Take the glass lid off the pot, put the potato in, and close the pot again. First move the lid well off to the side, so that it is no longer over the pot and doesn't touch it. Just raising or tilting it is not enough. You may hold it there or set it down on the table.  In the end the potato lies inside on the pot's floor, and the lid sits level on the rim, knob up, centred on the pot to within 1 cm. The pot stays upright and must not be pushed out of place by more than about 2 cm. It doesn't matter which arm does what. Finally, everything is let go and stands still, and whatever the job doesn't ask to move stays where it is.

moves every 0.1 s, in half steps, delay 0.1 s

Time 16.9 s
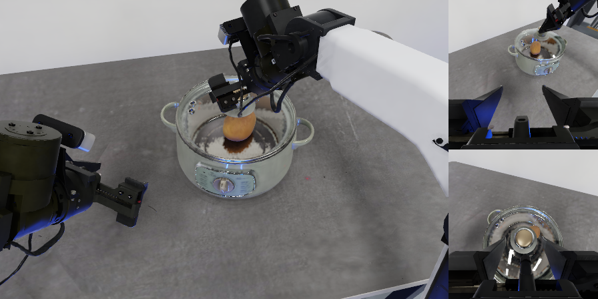C550 R508602371470578554587500549074 L462607327533565569590499457083

R523424456
R517446467
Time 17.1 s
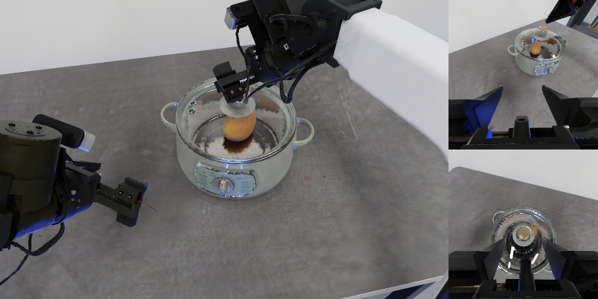C550 R510594367470578554587500549074 L462607327533565569590499457083

R513462476
R508484489
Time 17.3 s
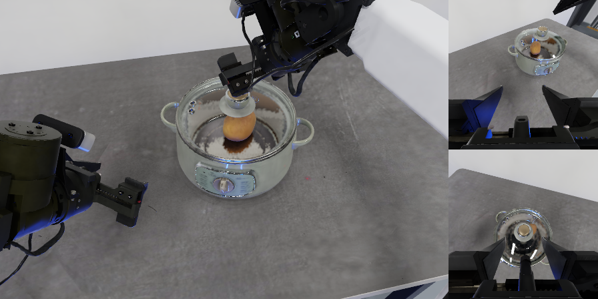C550 R511590365470578554587500549074 L462607327533565569590499457083

R503492495
R500494498
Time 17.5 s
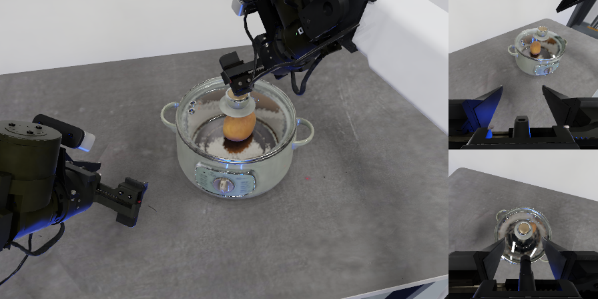C550 R511590364470579554587500549074 L462607327533565569590499457083

R500494500
R500494500
R500494500
R500494500
R500496500
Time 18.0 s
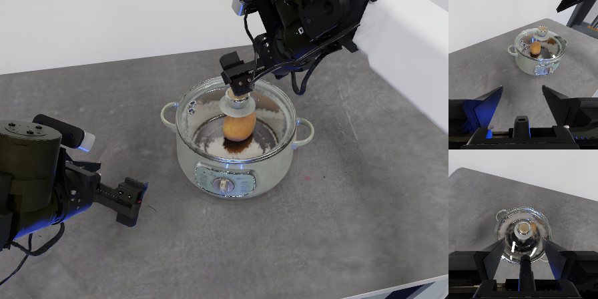C550 R511590364470579554587500549074 L462607327533565569590499457083

hold
hold
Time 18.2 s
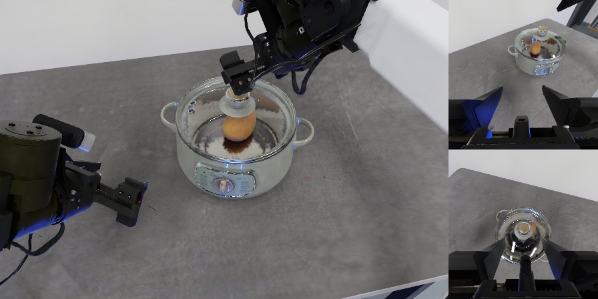C550 R511590364470579554587500549074 L462607327533565569590499457083

hold
hold
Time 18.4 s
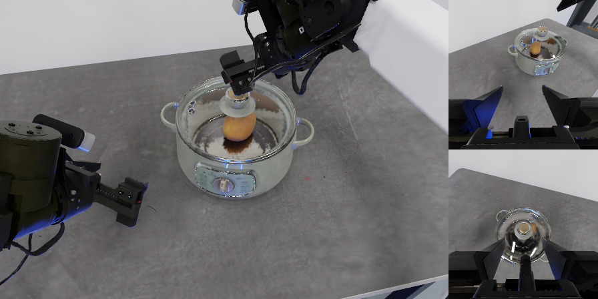C550 R511590364470579554587500549074 L462607327533565569590499457083

hold
hold
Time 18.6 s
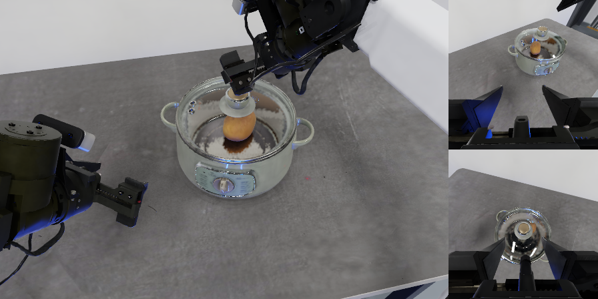C550 R511590364470578554587500549074 L462607327533565569590499457083

hold
hold
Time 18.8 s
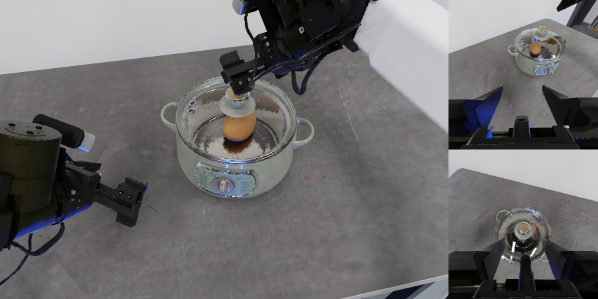C550 R511590364470578554587500549074 L462607327533565569590499457083

hold
hold
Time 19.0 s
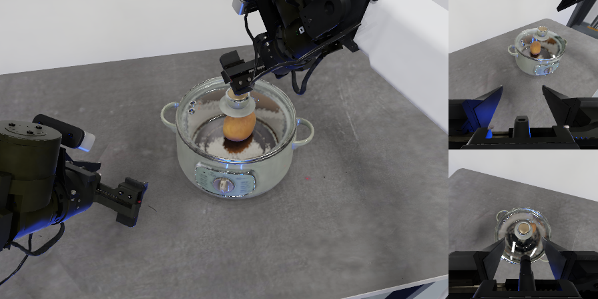C550 R511590364470578554587500549074 L462607327533565569590499457084

hold
hold
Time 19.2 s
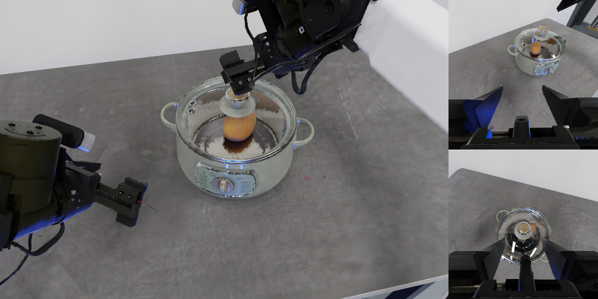C550 R511590364470578554587500549074 L462607327533565569590499457083

done
